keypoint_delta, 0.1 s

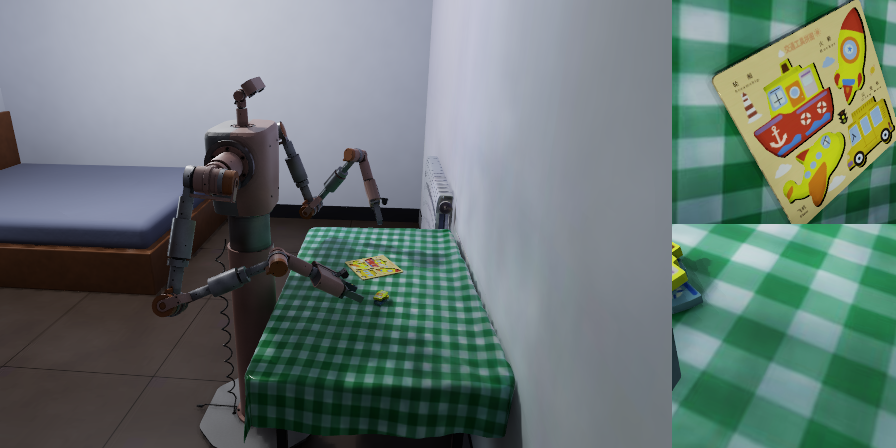R 64 768 1454, 84 53 16, 22 -6 -97, 70. L 182 708 1992, 24 82 -52, -9 -51 -85, 78. Camera 863, 0 34 94, 100 0 0

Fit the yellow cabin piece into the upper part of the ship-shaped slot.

R526496520482511509495512522 L500500500
